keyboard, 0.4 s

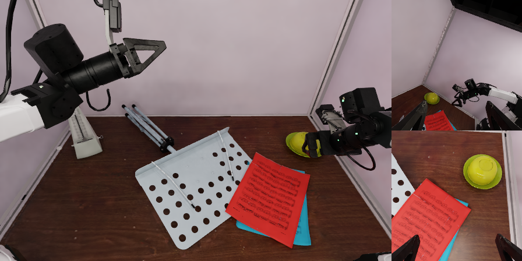R 370 469 489, -6 81 58, 100 1 9, 94. L -81 172 484, 90 -22 37, 26 -42 -87, 75. Camera 661, 0 63 77, 100 0 0

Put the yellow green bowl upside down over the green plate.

-
